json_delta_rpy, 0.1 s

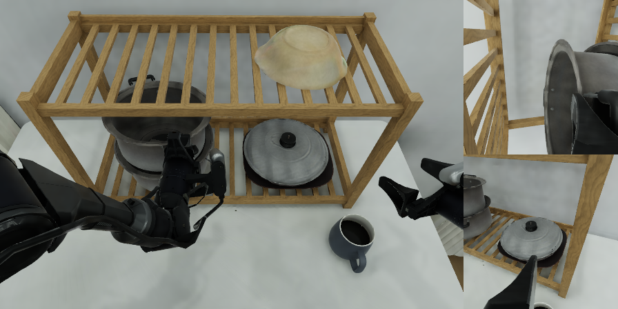R 316 -340 270, 86 37 -36, 40 -92 -1, 96. L 415 77 250, 97 -6 -22, -23 -5 -97, 15. Camera 7 -1 742, 61 -3 -79, -3 -100 1

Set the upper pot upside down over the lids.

{"right": {"position": {"x": 0.4, "y": 0.3, "z": 0.0}, "grip": 0.97}, "left": {"position": {"x": 0.7, "y": 0.3, "z": 4.5}, "rotation": {"roll": 0.2, "pitch": -0.2, "yaw": -0.3}, "grip": 0.00}}
